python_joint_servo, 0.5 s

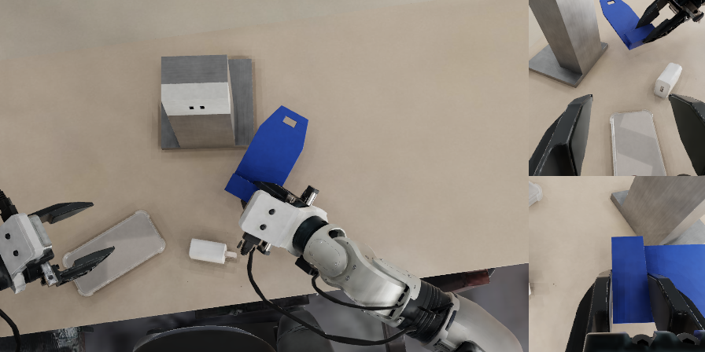R joints -23 -49 37 -36 29 42 -1, 276 -33 57, 60 57 -57, 79 -52 31, 25. L joints 4 51 23 -24 -31 26 -70, 230 157 126, 41 -82 -39, -90 -42 -5, 55. Camera 81 -36 935, 24 -1 -97, -6 -100 0
right.servo_j([-0.406, -0.862, 0.650, -0.636, 0.502, 0.733, -0.020])
right.gripper.move(0.025)
left.servo_j([0.074, 0.898, 0.402, -0.420, -0.534, 0.450, -1.220])
left.gripper.move(0.055)

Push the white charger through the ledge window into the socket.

right.servo_j([-0.392, -0.959, 0.859, -0.671, 0.080, 0.528, -0.139])
right.gripper.move(0.000)
left.servo_j([-0.072, 0.903, 0.167, -0.323, -0.445, 0.343, -1.300])
left.gripper.move(0.054)
